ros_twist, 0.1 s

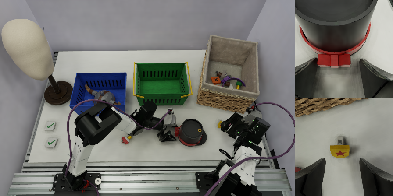R 233 -378 62, 82 -4 -57, -31 -88 -37, 54. L 217 -133 20, -16 -94 -30, -99 16 1, 66. Camera -162 3 941, 53 0 -85, -1 -100 0

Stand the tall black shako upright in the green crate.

right_twist: {linear: {x: 0.000, y: 0.000, z: 0.000}, angular: {x: 0.00, y: 0.00, z: 0.00}}
right_gripper: {position: 0.053}
left_twist: {linear: {x: 0.003, y: 0.024, z: 0.016}, angular: {x: 0.00, y: 0.00, z: 0.00}}
left_gripper: {position: 0.067}
